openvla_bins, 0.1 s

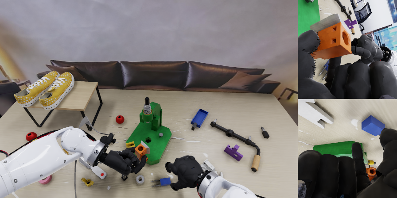R 89 298 611, -50 66 56, 11 69 -72, 35, tips -47 -123 197, -26 -164 198, -42 -128 96, -29 -131 86, -8 -124 83. L -33 211 620, 60 -9 79, 73 46 -50, 29, tips -16 133 201, -10 166 185, -28 134 93, -16 135 89, 2 128 78. Camera 686, -1 -73 -69

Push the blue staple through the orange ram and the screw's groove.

128 129 129 128 128 127 105 128 128 128 128 128 128 128 128 128 128 128 128 128 128 128 128 128 128 128 128 128 1 128 128 128 128 128 128 128 128 128 128 128 128 128 128 128
